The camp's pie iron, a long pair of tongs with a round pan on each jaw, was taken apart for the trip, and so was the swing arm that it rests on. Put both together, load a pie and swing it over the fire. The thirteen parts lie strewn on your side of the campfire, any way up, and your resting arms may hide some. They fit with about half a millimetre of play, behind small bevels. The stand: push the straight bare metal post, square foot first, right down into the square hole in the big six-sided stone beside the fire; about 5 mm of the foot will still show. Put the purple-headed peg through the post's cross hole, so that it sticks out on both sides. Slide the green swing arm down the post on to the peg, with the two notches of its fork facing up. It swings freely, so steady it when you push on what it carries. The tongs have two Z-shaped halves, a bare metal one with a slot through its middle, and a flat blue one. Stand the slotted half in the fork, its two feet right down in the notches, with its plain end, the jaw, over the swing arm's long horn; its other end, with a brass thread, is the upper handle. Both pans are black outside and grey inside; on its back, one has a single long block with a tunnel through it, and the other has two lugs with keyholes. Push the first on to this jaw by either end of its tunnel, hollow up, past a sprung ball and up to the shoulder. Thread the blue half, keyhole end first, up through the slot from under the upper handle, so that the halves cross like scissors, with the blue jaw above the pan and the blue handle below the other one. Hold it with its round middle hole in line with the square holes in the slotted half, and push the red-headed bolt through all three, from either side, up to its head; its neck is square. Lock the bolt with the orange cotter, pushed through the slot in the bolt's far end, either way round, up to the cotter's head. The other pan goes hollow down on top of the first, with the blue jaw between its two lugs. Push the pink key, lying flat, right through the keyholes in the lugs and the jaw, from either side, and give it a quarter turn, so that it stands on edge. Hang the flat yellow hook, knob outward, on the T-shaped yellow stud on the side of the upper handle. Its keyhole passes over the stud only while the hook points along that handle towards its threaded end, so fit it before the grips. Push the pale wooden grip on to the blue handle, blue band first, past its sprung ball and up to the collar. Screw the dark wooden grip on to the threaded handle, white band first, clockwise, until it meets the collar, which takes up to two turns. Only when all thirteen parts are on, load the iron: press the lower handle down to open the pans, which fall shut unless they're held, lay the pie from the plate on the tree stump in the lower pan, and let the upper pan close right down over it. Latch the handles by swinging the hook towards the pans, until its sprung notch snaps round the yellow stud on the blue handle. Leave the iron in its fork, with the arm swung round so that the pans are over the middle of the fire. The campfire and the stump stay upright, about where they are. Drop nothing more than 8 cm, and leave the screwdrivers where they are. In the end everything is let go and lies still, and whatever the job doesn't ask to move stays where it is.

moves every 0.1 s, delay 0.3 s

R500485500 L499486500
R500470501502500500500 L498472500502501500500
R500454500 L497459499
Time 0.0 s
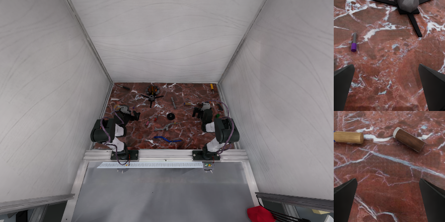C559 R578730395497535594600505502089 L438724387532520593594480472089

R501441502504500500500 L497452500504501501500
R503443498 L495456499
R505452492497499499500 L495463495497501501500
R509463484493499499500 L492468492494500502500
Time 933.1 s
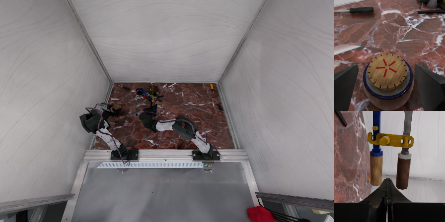C559 R483704393507509599498400509000 L397721398539504592592501461078

L499502501
hold
hold
hold
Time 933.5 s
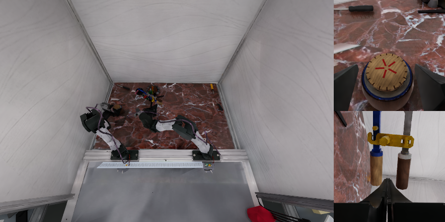C559 R483704393507509599498400509000 L398722399538505592592500462078

hold
L501501500499500500460
L501501500499500500460
L500501500499500500460
L500500500500500500460
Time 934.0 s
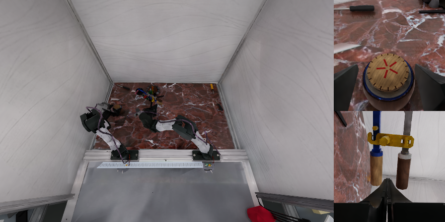C559 R483704393507509599498400509000 L397722399538505592593500462072

L500500499500500500460
L500500499500500500460
hold
hold
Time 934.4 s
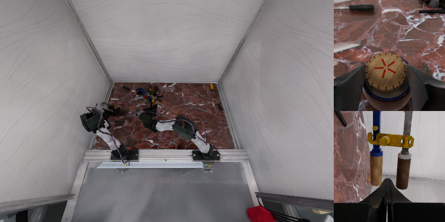C559 R483704393507509599498400509000 L397723399538505592593499462056

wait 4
L501493499
L501486499
L501481500
L501477500
L504471501502503501490
L508469501503506502490
L517460505503511501490
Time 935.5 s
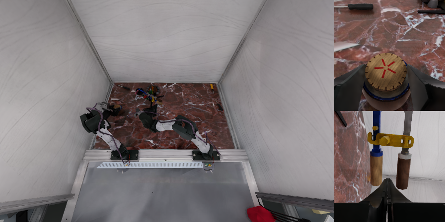C559 R483704393507509599498400509000 L398721399538507592592497462056

L526451509504516502490
L536451512504522501490
L542456511504525501490
L544469510501526499490
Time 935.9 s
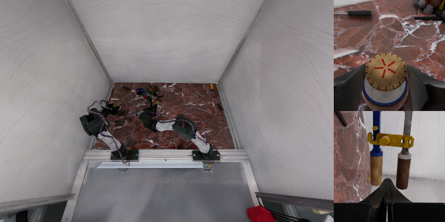C559 R483704393507509599498400509000 L399715400541506591591497459056

L545479509499527497490
L544479510499526498490
L541481510500523498490
L534488508499519498490
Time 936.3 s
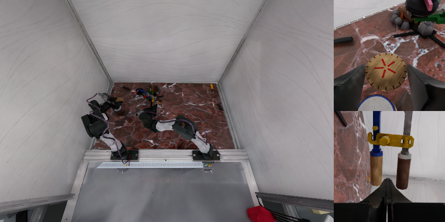C559 R483704393507509599498400509000 L410703405560504580580499440056

L528495506498515498490
L522498505498511498490
L518497505499509498490
L516497504499508499490
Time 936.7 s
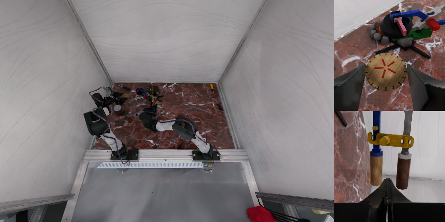C559 R483704393507509599498400509000 L422696409575502566566500425056

L511497503500506499490
L507496504501504500490
L506497505
L506497508502501501490
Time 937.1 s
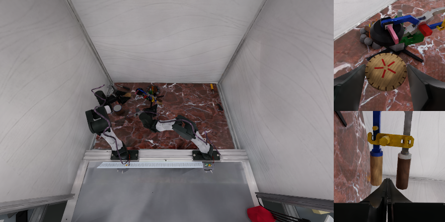C559 R483704393507509599498400509000 L427696411580502560560498420056

L507497509
L506498511502499501490
L503499509
L500499508
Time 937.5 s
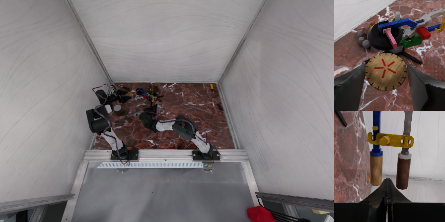C559 R483704393507509599498400509000 L429696411581502559559498419056

L498498506
L498498505
L498498505
L499498505
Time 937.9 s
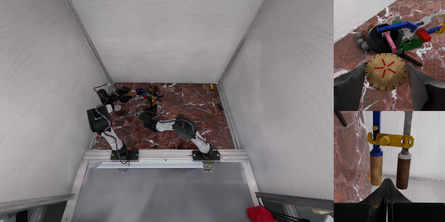C559 R483704393507509599498400509000 L431696413581502559559498419056

L499498504
L499498503
L500498501
hold
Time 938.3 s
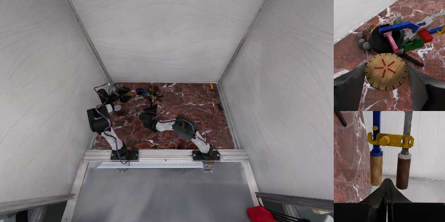C559 R483704393507509599498400509000 L431696413581502559559499419056

hold
hold
hold
hold
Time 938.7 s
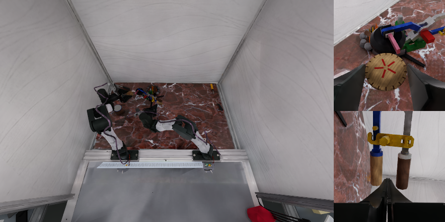C559 R483704393507509599498400509000 L430695414580502559559500420056

hold
R507501502501500499500
R515501504501499498500
R519502507
R520498511502499498500
R517489514504498501500
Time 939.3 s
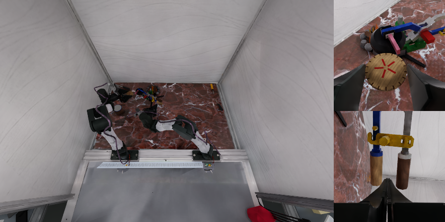C559 R484704393507509599498400509000 L430695414580502559559500420056

R514484514505498502500
R513484512505497502500
R512485512505497501500
R509495510503497500500
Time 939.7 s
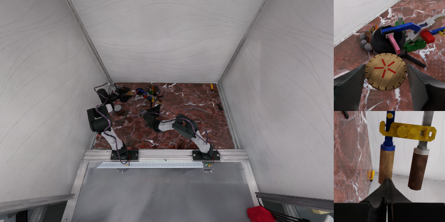C559 R490708395508509599494401509000 L430695414580502559559500420056

R506504508502498499500
R500505508501498501500
R497506509500498502500
R497513511497499501500
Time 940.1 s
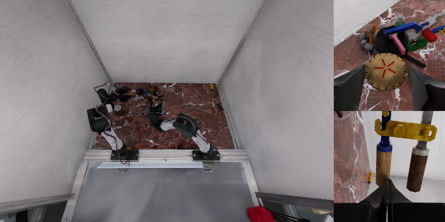C559 R493708398506506600494400507000 L430695414580502559559500420056

R497518513495499501500
R496525515493499500500
R496534515491499499500
R492541515489499498500
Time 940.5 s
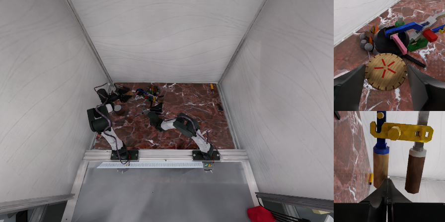C559 R494707400506506600497400506000 L430695414580502559559500420056

R490547514488498498500
R487549514487498499500
R486548513486498499500
R484546514486498500500
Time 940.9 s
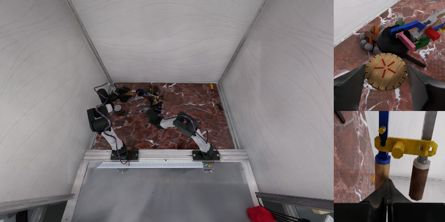C559 R493710403508510599501400510000 L430695414580502559559500420056

R485542514487498500500
R490536511489497499500
R492534511489497499500
R493532511490497499500
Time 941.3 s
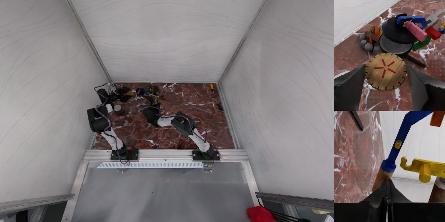C559 R488717406509518598504402518000 L430695414580502559559500420056

R494529510492498499500
R495528510493498499500
R496526510494499499500
R498523509495499499500
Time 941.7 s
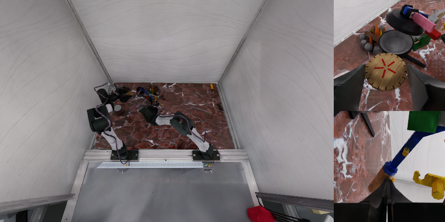C559 R485721407508524597505403524000 L430695414580502559559500420056

R498523510496499499500
R499522510496499499500
R498519510498499499500
R498516510
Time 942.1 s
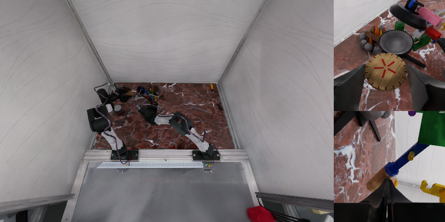C559 R483724408507527596506404526000 L430695414580502559559500420056

R500514509
R501514509
R501513509
R501513509
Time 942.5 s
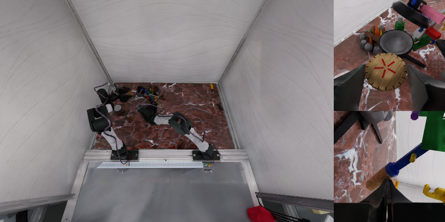C559 R482725409507527596506404526000 L430695414580502559559500420056

R501514509
R501514509
R501513508
R503510506
R503508504
R503506501
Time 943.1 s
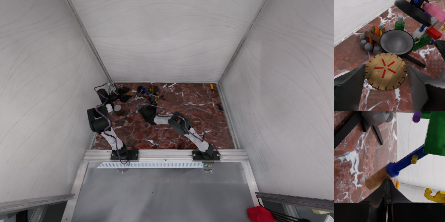C559 R481726410506527596506404527000 L430695414580502559559500420056

R501506500
R500505499
R500504498
R500504498
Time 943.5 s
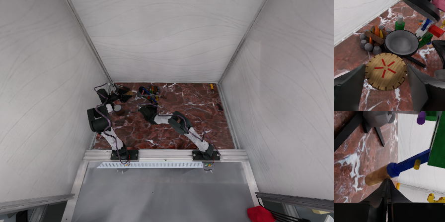C559 R482727411506528596506404527000 L430695414580502559559500420056

R500503498
R500503498
R500502498
R500501498
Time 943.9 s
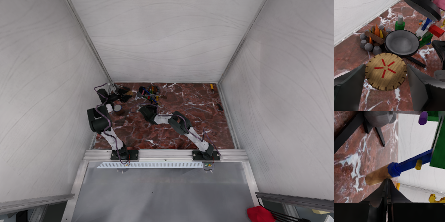C559 R482728411506528596505404527000 L430695414580502559559500420056

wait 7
L512508499499501499490
L523516497498502499490
L532517498500503499490
L534515502
L530510506504501500490
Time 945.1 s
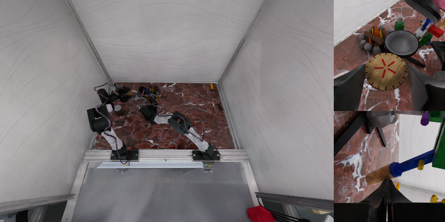C559 R482728411506528596505404528000 L432696414581502559559499419056

R499498500 L525507508505500500490
R499498500 L517505507505499500490
R499498500 L510500511504498500490
R499498500 L506495515504497501490
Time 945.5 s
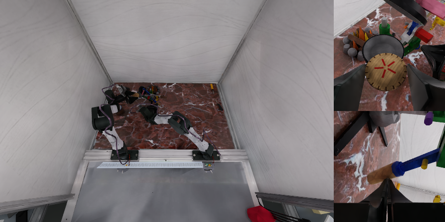C559 R483729411506529595504404529000 L443699413584502554554498416056

R499498500 L505495516504497501490
R499498500 L506494516504498501490
R500498501 L504495514503498501490
R500498501 L503495513503498501490
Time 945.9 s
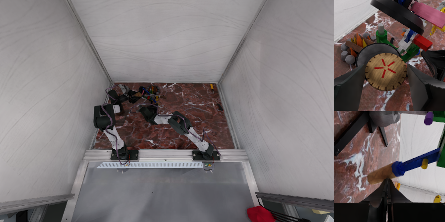C559 R483729411506529595504404529000 L448699415584500554554501416056

R500498501 L503495513503498501490
R499498500 L504495513504498501490
R500498500 L502496512503498501490
R500498500 L500496510503498501490
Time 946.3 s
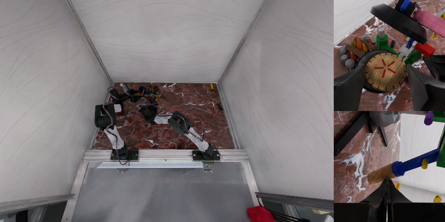C559 R483729411506529595504404529000 L450699417584500554554501416056

R500498501 L497496509503498501490
R500498500 L497496509504498501490
R500498500 L497496508504498501490
R500498500 L497496508504498501490
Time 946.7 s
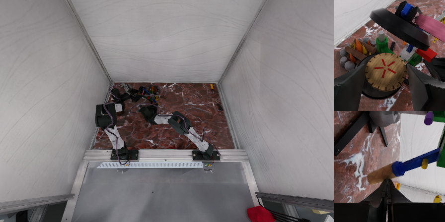C559 R483729411506529595504404529000 L452699418584500554554501416056

R500498501 L497495507504499501490
L498495505504499501490
L499496503503499501490
L500498501
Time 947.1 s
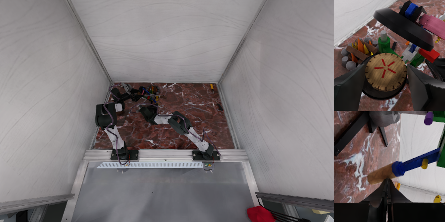C559 R483729411506529596504404529000 L452699419584500555555501416056

hold
hold
hold
hold
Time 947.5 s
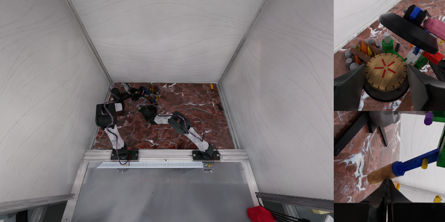C559 R483729411506529596504404529000 L451698420583499556556504417056

hold
L500501499
L500503499501500500490
L500505500
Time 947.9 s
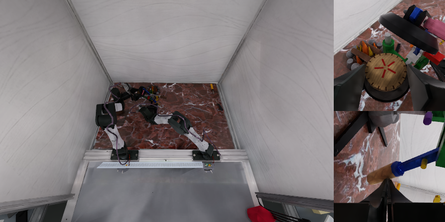C559 R482729411506529596505404528000 L451698420583499556556504417056

L499508500499500499490
L499510500
L500510499497500499490
L500507498497500499490
L500506498
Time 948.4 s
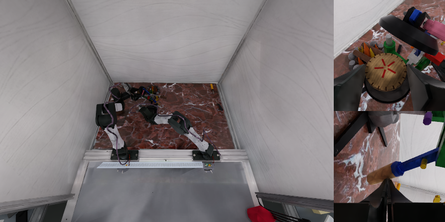C559 R482729411506529596505404528000 L451698420583498556556507417056

L500506498
L500506498
L500506498
L500506498
L500505498
L500505498
L500503498
L500502499
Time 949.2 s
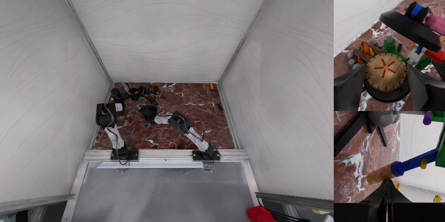C559 R482729411506529596505404528000 L451699420583498556556506417056

hold
hold
hold
L500500500500500500515
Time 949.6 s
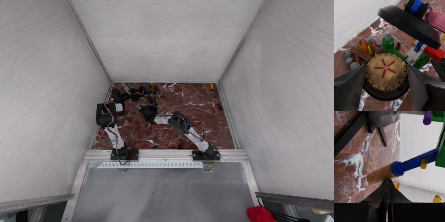C559 R482729411506529596505404528000 L451700420583499556556504417056

L500500500500500500515
L500500500500500500514
hold
hold
